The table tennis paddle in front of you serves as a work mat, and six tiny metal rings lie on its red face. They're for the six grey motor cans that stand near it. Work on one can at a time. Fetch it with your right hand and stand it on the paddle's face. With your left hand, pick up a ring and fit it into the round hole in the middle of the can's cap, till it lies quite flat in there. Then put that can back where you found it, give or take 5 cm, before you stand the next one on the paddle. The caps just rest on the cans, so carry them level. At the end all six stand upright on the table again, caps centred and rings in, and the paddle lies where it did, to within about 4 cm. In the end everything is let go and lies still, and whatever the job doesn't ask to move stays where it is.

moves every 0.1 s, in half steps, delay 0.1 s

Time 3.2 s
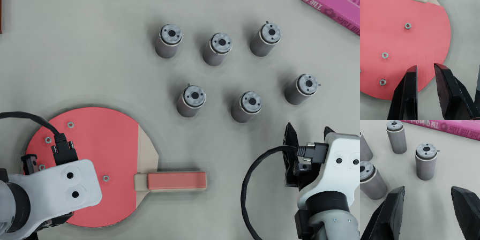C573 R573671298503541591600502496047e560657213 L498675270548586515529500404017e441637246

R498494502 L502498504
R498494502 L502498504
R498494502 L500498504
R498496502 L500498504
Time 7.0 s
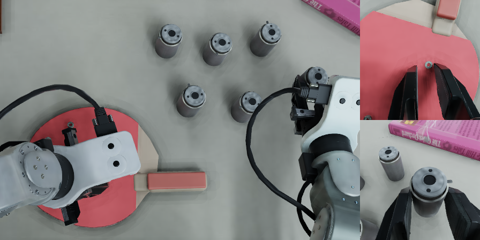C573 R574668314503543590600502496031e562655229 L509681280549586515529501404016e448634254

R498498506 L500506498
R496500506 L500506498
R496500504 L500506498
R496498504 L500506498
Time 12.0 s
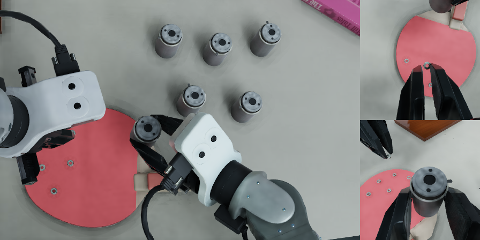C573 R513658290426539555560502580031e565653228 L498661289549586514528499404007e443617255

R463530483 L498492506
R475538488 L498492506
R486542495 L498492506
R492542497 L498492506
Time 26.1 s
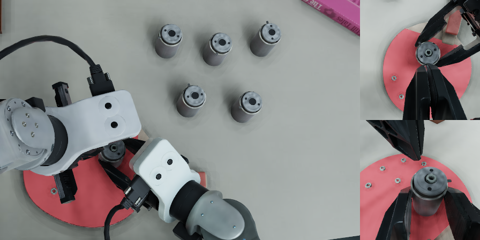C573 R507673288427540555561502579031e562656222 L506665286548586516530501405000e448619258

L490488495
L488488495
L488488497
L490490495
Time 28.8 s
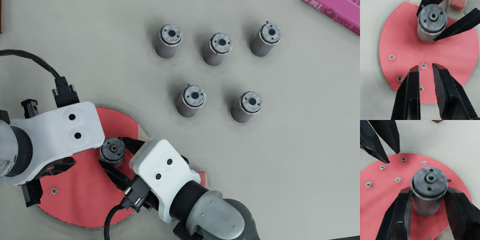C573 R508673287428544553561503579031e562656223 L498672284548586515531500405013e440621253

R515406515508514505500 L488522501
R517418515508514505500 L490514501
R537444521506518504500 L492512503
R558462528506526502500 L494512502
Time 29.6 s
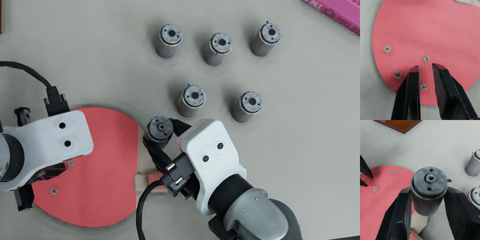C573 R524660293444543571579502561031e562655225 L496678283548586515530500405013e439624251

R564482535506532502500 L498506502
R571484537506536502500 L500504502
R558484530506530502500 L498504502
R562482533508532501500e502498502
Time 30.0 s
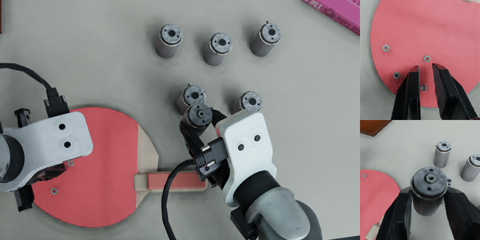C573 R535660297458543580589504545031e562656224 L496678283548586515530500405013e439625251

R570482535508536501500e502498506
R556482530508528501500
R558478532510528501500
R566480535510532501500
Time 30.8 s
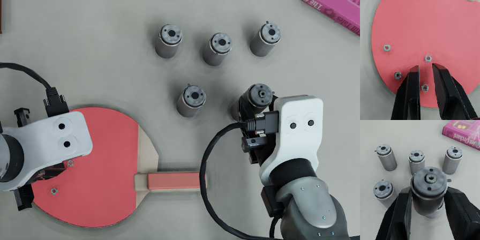C573 R555660305486543589599503514031e561656227 L496679284548586516530501405013e439625251

R578482534506530498500
R574484533508526499500
R570484533510522497500
R560498528510514497500
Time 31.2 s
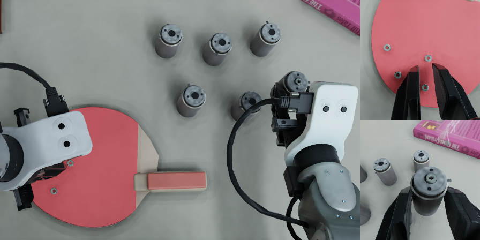C573 R566662309499545589600503499031e562655229 L495679284548586516530501405013e439625251

R548506528510508497500
R532514522510502497500
R519520517508500497500
R511518513510500497500
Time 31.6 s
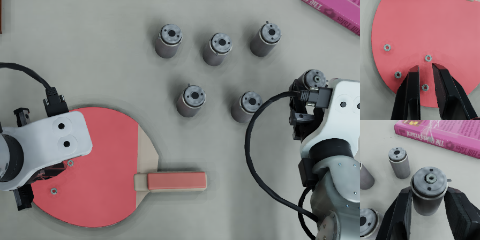C573 R573668311502545589600503496031e562655228 L495679284548586516530501405013e439625251

R505514512510502497500
R501502512510500497500
R503498512510500497500
R503498510510500497500
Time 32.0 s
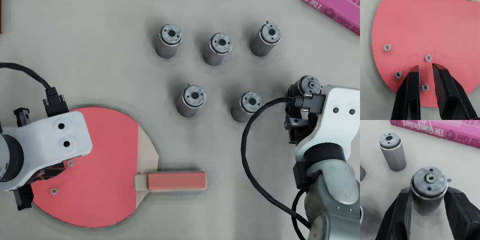C573 R573673311502544590600503496031e561656227 L495679284548586516530501405013e439625251

R503496510508500497500
R501492512508500497500
R501492512508500497500
R501490512510500497500
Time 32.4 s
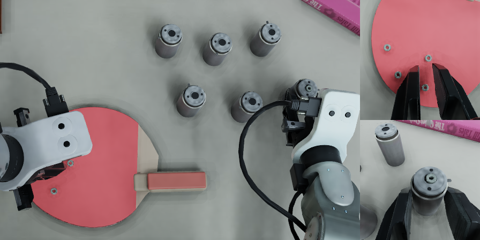C573 R573676311503545589600503495031e561656226 L495679284548586516530501405013e439625251

R501490512510500497500
R501492510508500497500
R501494508506500496500
R502496506
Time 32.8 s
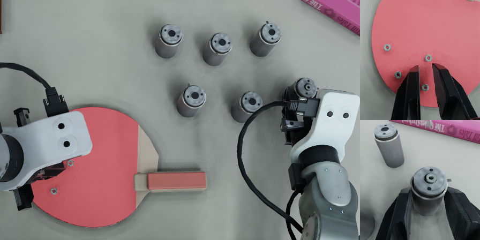C573 R573676312503542591600502496031e560656226 L495679284548586516530501405013e439625251

R500496506
R500496504
R500496504
R500496504
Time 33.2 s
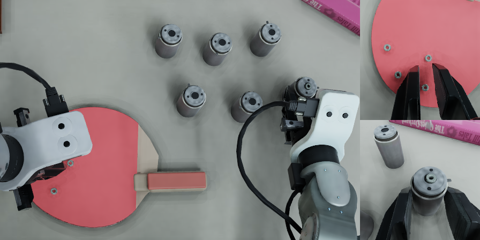C573 R573676312503541591600502496031e560656226 L495679284548586516530501405013e439625251

R500496504502500500516
R500496504502500500516
R502492504504500498510
R502486506
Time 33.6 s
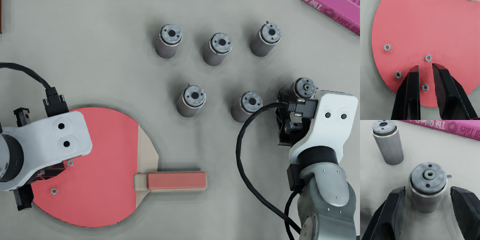C573 R573678312503543590600503496047e560656226 L495679284548586516530501405013e439625251

R501486508
R499484508506500498500
R499484508506500498500
R499484508506500498500
R499482508506500498500
R499482508506500498500
R499482510506500498500
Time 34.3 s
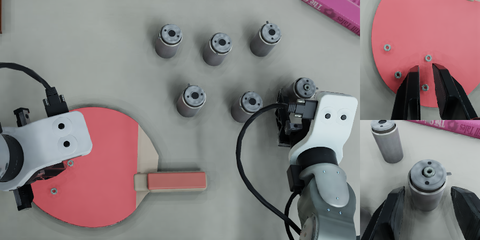C573 R573678311503544590600503496047e560656226 L495679284548586516530501405013e439625251

R499482510508500499500
R499482510506500498500
R499482510506500498500
R501482510506500498500
R501480510508500499500
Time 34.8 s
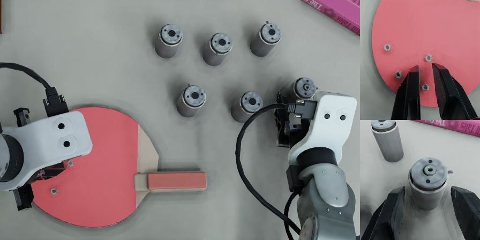C573 R573678311502544590600503496047e560656226 L495679284548586516530501405013e439625251

R501480510508500497500
R501480510508500497500
R501480510508500499500
R501482510506500498500
R501482510506500498500
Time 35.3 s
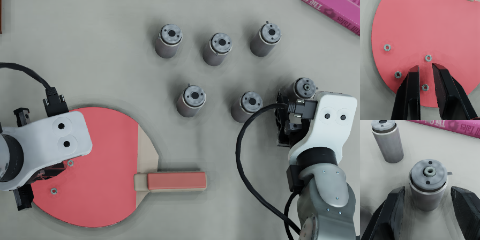C573 R573678312503543590600503496047e560657225 L495679284548586516530501405013e439625251

R501470492506500498500
R500456476506500498500
R496440466506500498500
R493430465
R485434491498500498500
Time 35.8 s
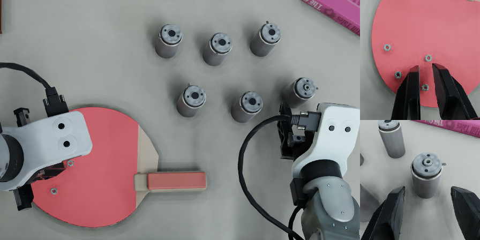C573 R573673305502544590600502496047e561656224 L495679284548586516530501405013e439625251

R479444516490500499500
R475460538480500501500
R477476542474500500500
R479488545472500500500
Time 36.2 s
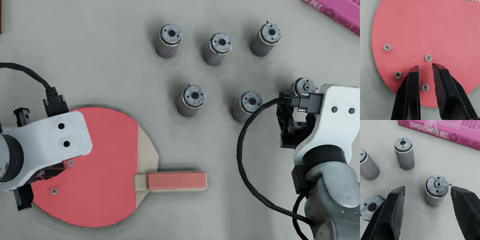C573 R568665310502552585600502496047e562653232 L495679284548586516530501405013e439625251

R479496541470502500500
R481498537474502500500
R483494535476502500500
R490492533480502499500
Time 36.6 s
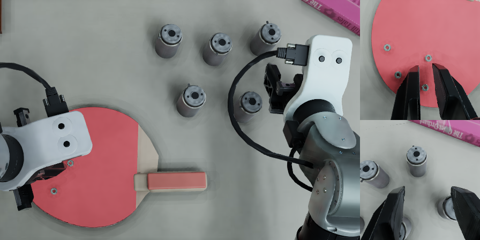C573 R563665317500566575600503497047e560646246 L495679284548586516530501405013e439625251

R492490533484502497500
R498492524490502497500
R498490522494502498500
R498488524496502498500
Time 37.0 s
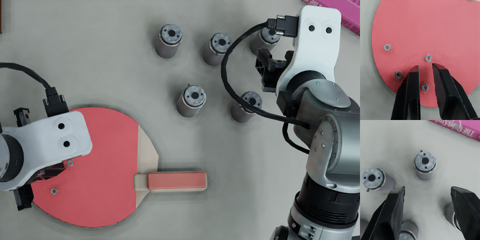C573 R562666320500574567600503496047e559641253 L495679284548586516530501405013e439625251

R496484526e505470518
R498486524500500496500e507474513
R490488523502498500500
R486488523
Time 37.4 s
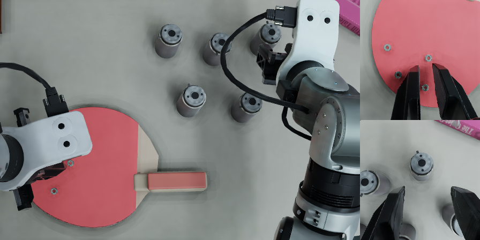C573 R562667322502577563600501496047e559638255 L495679284548586516530501405013e439625251

R495488518504500500500
R495488516
R497486516506500500500
R497484518508500501500
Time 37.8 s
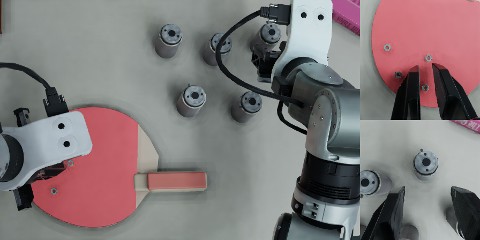C573 R562669322502579562600501495047e558637256 L495679284548586516530501405013e439625251

R495482516506498500500
R497476518508500499500
R497476516508500499500
R499476516510500499500
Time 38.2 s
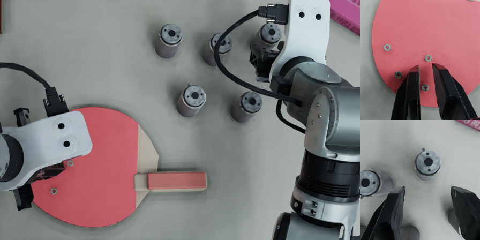C573 R561670322501579561600502496047e558636256 L495679284548586516530501405013e439625251

R497476516510500501500
R497476516510500501500
R497478516508500501500
R497478514508500499500
R499478514508500499500
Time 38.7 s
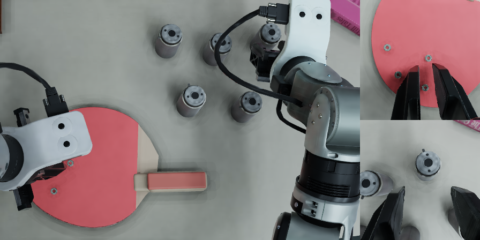C573 R561670322501579561600502496047e558636256 L495679284548586516530501405013e439625251

R497476516508500499500
R497478516508500499500
R497478516508500499500
R497478516508500499500
R500492528508500499500
R501506542508500499500
R505522546508500499500
R507528545506500498500
R503522540
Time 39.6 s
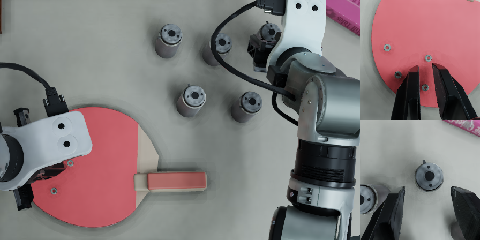C573 R561674328501578562600502496047e556634258 L495679284548586516530501405013e439625251

R501520536
R502508524504500498494 L506504500
R505498514504500496494 L512508501
R501488510506498498488 L510510501
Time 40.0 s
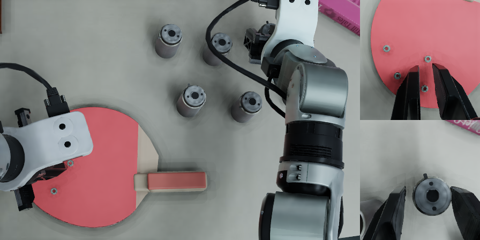C573 R562678330501579562600502495042e554631261 L497679284549586515530500405013e439625251

R497484514506498498488 L504512502
R499484512506498498488 L500510502
R499484510506498498488 L502508502
R497484512506498498488 L502506500
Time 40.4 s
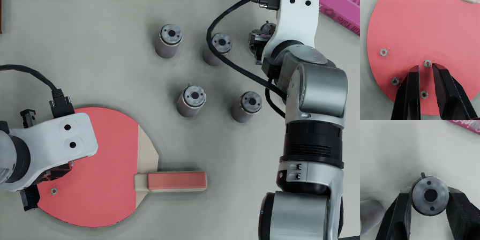C573 R562678331501578562600502495031e554631261 L497680284548586515530500405013e440626251

R497484512506498498494 L502506500
R499472512506500498494 L500506500
R499460512506500498494 L500504502
R497446512506498498504
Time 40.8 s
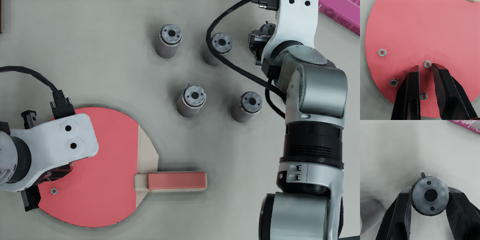C573 R561678330501579561600502496031e554630261 L497681284548586516530500405013e440626251

R501440514508500501500
R495442518508498501500
R493450516508498501500
R495456514508500501500
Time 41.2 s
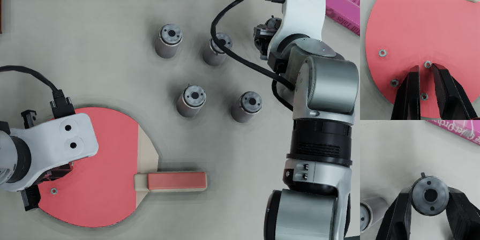C573 R562672330502579561600501496031e555629261 L497681284549586515530500405013e440626251

R497464512508500501500
R497464514508500501500
R497462516510498501500
R497470516510498501500
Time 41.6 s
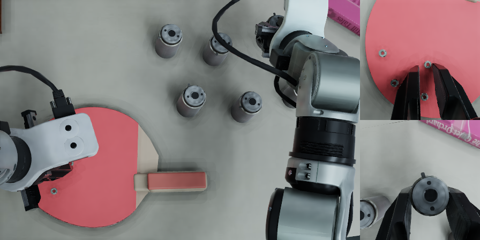C573 R562670330502579561600501496031e555628261 L497681284548586515530500405013e440626251

R497478516510498501500
R497484514508500501500
R497484514508500501500
R495484514508500501500
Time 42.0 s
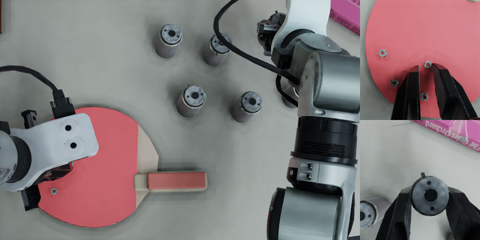C573 R562670330502579562600501496031e555628261 L497681284548586515530500405013e440626251

R495484514508498501500
R495484514508498501500
R495482514508498501500
R497482512506500500500
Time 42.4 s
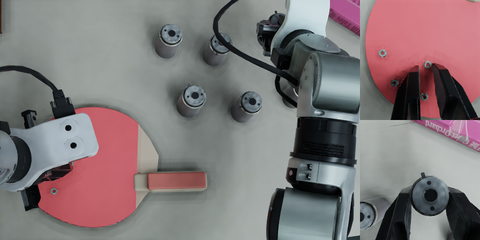C573 R562670331502579562600501495031e555628261 L497681284548586515530500405013e440626251

R495482512506500500500
R495482512506498500500
R495478514508498501500
R495478514508498501500
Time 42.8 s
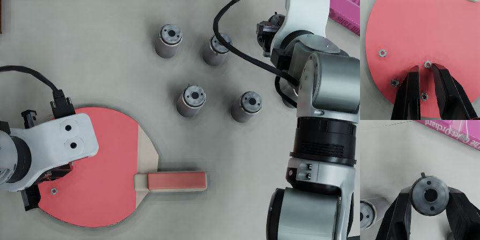C573 R562670330502579562600501496031e555628261 L497681284548586515530500405013e440626251

R495478514508498501500
R495478514508498501500
R495478514508498501500
R497478514508498501500
R495454514508498501507
R493432512508500501500
R477424492506498500500
R458434475
R456448475506496502500
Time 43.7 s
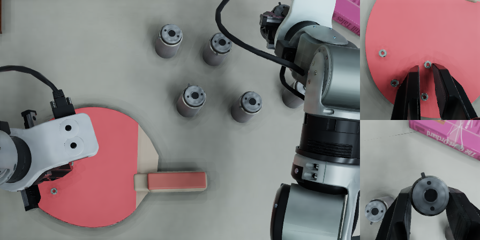C573 R560661329503578563600500496031e555628261 L497681284548586515530500405013e440626251

R446466468504486502500 L500502500500500500495
R447478460504478500500 L500502500500500500495
R439484457504474502500 L500502498500500500495
R437482463506470504500 L502502496498500500495
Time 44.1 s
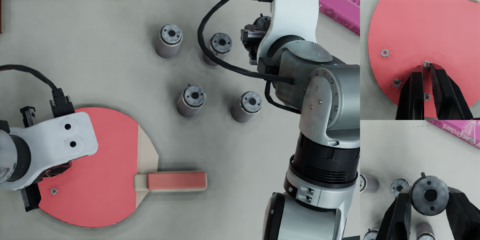C573 R552659322497578562600500505031e556632259 L497681285548586516530501405007e440626251

R438484469506472504500 L502502494498500500495
R444486470504472504500 L502502494498500500495
R448488468504474504500 L500502494498500500507
R452488468504474502500 L500502496
